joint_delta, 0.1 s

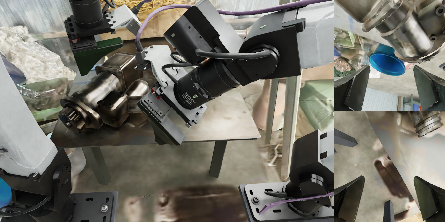R joints 60 61 36 -22 0 0, 137 12 92, 34 59 -73, 87 -49 0, 87. L joints -14 92 84 -75 -5 57, 289 206 163, 14 6 -99, -93 -34 -15, 77. Camera -181 24 428, 73 -2 -69, -5 -100 -2

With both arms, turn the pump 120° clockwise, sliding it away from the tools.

R495492507501495490501 L542442465588466460505
